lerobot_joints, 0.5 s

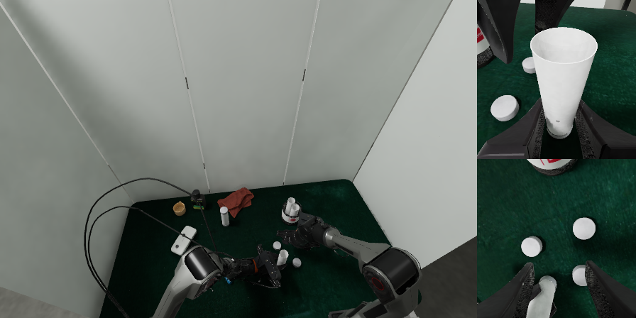R joints 24 93 -45 -5 33 47, 286 -192 89, 24 7 -97, -32 -94 -14, 56. L joints -54 130 -53 27 -49 -9, 230 -135 47, 24 -87 -43, -96 -27 0, 31. Camera -80 37 975, 70 -4 -71, -8 -100 -3
{"right_j1.pos": 24.3, "right_j2.pos": 93.4, "right_j3.pos": -45.3, "right_j4.pos": -5.1, "right_j5.pos": 33.1, "right_j6.pos": 47.4, "right_grip.pos": 56, "left_j1.pos": -53.7, "left_j2.pos": 129.7, "left_j3.pos": -53.2, "left_j4.pos": 27.0, "left_j5.pos": -48.7, "left_j6.pos": -8.7, "left_grip.pos": 31}

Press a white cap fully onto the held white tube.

{"right_j1.pos": 27.5, "right_j2.pos": 106.5, "right_j3.pos": -61.2, "right_j4.pos": -2.2, "right_j5.pos": 46.1, "right_j6.pos": 56.8, "right_grip.pos": 56, "left_j1.pos": -53.7, "left_j2.pos": 129.7, "left_j3.pos": -53.2, "left_j4.pos": 27.0, "left_j5.pos": -48.7, "left_j6.pos": -8.7, "left_grip.pos": 0}
